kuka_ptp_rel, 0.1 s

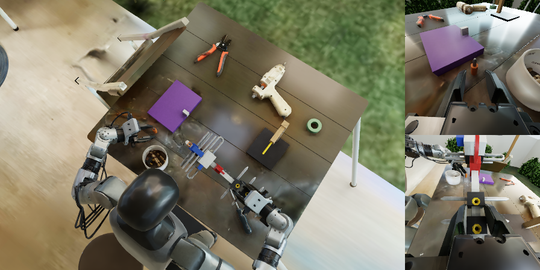R joints -26 -75 19 2 54 -17 72, 247 -135 130, 12 93 -34, 99 -6 16, 30. L joints 11 38 29 -11 -24 17 -58, 234 240 19, 72 -55 -42, -60 -80 1, 35. Camera 51 -151 1237, 23 19 -96, 61 -79 -1

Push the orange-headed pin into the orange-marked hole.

R: GRIP(0.0)
L: PTP_REL {A1 -0.78, A2 -0.25, A3 -0.87, A4 0.48, A5 0.46, A6 -0.12, A7 0.48}
